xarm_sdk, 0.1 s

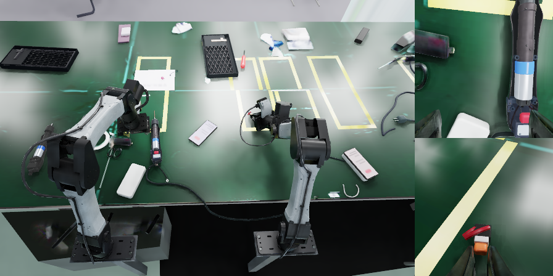R 553 -274 25, 74 44 -50, 49 -87 -4, 13. L 392 222 129, 18 2 -98, 12 -99 0, 68. Camera -170 -12 903, 57 -4 -82, -4 -100 2
right.set_servo_cartesian([553.0, -274.5, 24.9, -175.7, -59.6, 25.9])
right.set_gripper_position(110)
left.set_servo_cartesian([392.0, 222.4, 128.9, -180.0, -10.7, 6.9])
left.set_gripper_position(589)

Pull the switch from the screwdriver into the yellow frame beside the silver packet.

right.set_servo_cartesian([565.5, -280.7, 25.4, -178.9, -61.0, 29.2])
right.set_gripper_position(0)
left.set_gripper_position(590)
